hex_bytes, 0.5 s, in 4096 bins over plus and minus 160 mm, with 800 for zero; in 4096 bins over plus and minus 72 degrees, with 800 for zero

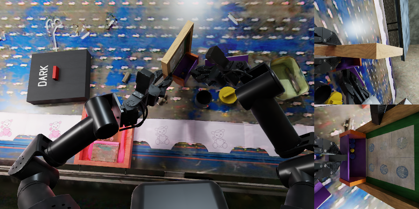R 93 890 398, -58 74 35, 53 1 85, 14. L -31 822 370, 46 50 74, 85 0 -53, 24. Camera 1015, -8 95 29, 100 8 0

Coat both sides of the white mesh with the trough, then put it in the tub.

8E38047C5800800800FFF7FF7F3802800800800FFF
